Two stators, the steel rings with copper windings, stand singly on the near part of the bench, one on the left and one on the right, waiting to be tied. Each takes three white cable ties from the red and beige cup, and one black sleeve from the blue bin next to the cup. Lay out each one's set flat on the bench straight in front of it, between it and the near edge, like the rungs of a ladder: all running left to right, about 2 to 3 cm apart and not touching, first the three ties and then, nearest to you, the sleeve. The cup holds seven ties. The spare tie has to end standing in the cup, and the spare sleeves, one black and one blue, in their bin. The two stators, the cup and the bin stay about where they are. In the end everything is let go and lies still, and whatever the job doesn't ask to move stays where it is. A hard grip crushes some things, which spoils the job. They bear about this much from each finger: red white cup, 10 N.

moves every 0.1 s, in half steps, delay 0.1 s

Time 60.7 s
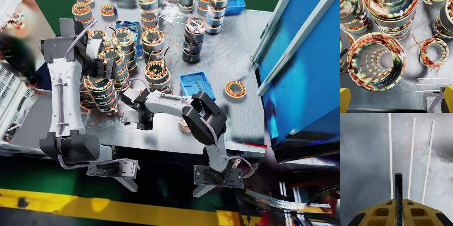C562 R473708342489599503501497600003 L439641370503588547600501493094

R482534453492506499498
R488530457494504499498
R495522464494504499498
R501522470494502499498
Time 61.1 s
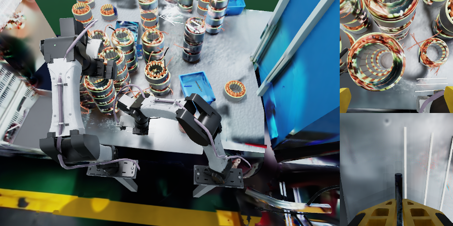C562 R470711339488599502503498600003 L439641370503588547600501493094

R504526476
R506530475
R506530475496500496498
R506528477496500496498
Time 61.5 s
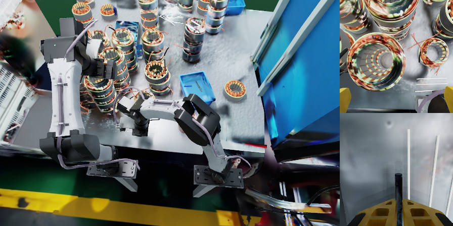C562 R470714339487599502503499600003 L439641370503588547600501493094

R506526477
R506522477
R508516477
R506512477
